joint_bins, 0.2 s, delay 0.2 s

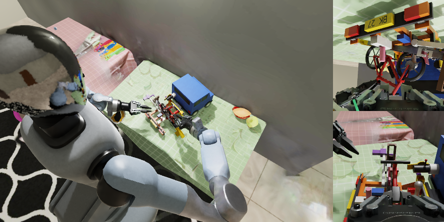R joints -9 39 -52 86 47 6 -35, 472 -28 138, 18 87 -45, 98 -19 4, 14. L joints 36 -19 49 -112 133 21 9, 399 108 148, 68 -67 -30, 70 71 0, 20. Camera -15 -393 1122, 41 36 -84, 67 -75 0

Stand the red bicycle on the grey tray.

126 130 129 127 129 131 130 0 128 128 128 128 128 128 128 49
